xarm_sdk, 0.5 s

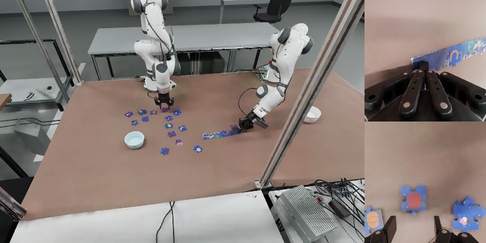R 326 -466 44, -14 2 -99, 19 98 -1, 56. L 588 7 16, 1 -57 -82, 1 -82 57, 0. Camera 1492 -486 987, -73 9 -68, 12 99 0
right.set_servo_cartesian([325.7, -465.8, 43.6, -179.4, -7.9, 169.1])
right.set_gripper_position(542)
left.set_servo_cartesian([587.9, 7.4, 15.6, 145.5, -0.1, 1.0])
left.set_gripper_position(1)

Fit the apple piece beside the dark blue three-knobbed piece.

right.set_servo_cartesian([305.3, -467.5, 33.1, -179.9, -7.7, 169.4])
right.set_gripper_position(541)
left.set_servo_cartesian([587.8, 6.3, 10.6, 145.4, 0.0, 0.9])
left.set_gripper_position(0)
